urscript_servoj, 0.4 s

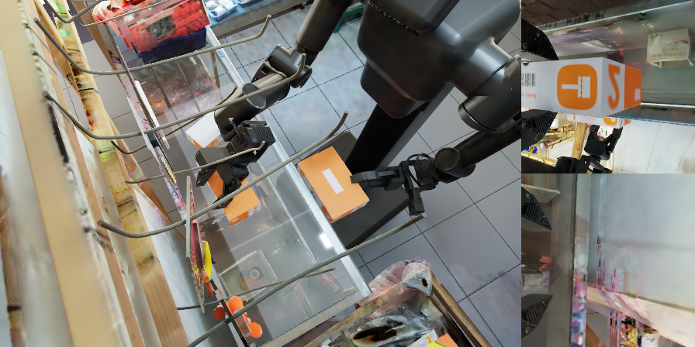R joints -32 -1 19 -97 -71 67 -77, 571 -66 56, 63 -7 -77, -10 -100 1, 72. L joints 56 13 -5 -102 79 10 -51, 159 119 -62, 87 -49 -1, 0 -1 100, 54. Camera 631 282 956, -23 -32 -92, -82 58 0
servoj([-0.5607, -0.0112, 0.3263, -1.7002, -1.2439, 1.1625, -1.3381]) # right
rq_move(76) # right
servoj([0.9739, 0.2243, -0.0871, -1.7806, 1.3865, 0.1746, -0.8829]) # left
rq_move(121) # left

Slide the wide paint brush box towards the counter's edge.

servoj([-0.3348, -0.0541, 0.4439, -1.9830, -1.2817, 1.0354, -1.5011]) # right
rq_move(77) # right
servoj([0.7120, 0.1125, -0.2844, -1.5156, 1.3242, 0.0355, -0.8483]) # left
rq_move(165) # left
